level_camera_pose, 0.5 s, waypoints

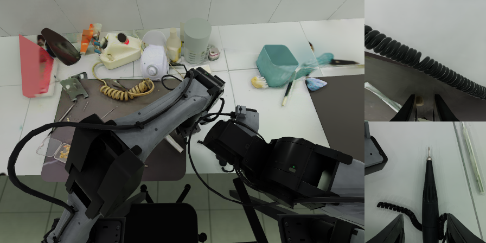R 144 433 82, 4 90 43, 99 2 -13, 42. L -10 517 138, -29 95 -12, 42 2 -91, 18. Camera 534, 1 95 31, 100 -1 0
R536608271504590543599502487042 L498629284471595488542502409018

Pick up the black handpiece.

R538625274507591541599498488042 L495629283497600498541499409018
